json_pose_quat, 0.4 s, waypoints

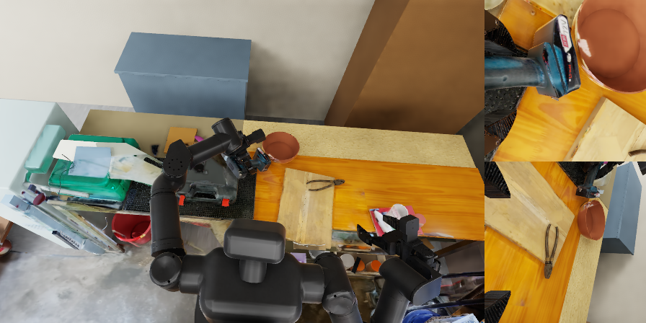R 263 -438 233, 74 32 -59, 39 -92 -1, 105. L 560 12 75, 7 -36 -93, -91 -41 9, 70. Camera -128 35 1239, 52 2 -85, 7 -100 2
{"right": {"position": [0.263, -0.438, 0.233], "rotation": [0.093, -0.875, -0.177, -0.441], "gripper": 0.105}, "left": {"position": [0.560, 0.012, 0.075], "rotation": [0.138, 0.829, -0.527, 0.127], "gripper": 0.070}}

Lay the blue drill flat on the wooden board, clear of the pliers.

{"left": {"position": [0.560, 0.012, 0.095], "rotation": [0.135, 0.829, -0.528, 0.126], "gripper": 0.029}}
